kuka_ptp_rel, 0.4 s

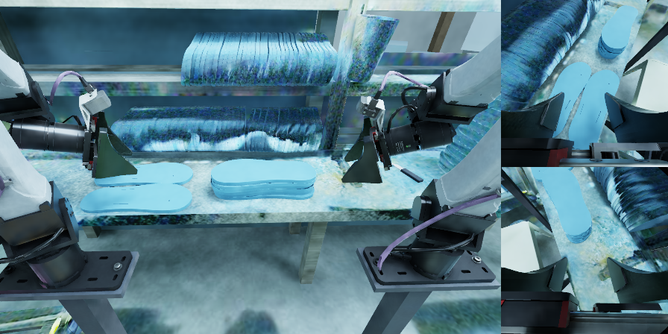R joints -17 74 31 -37 -61 -79, 224 -238 80, 34 82 -47, 93 -38 1, 86. L joints 28 82 38 -51 69 94, 237 273 97, 42 -83 -36, -89 -45 1, 86. Camera -261 11 407, 83 -3 -56, -3 -100 1

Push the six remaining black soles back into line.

END
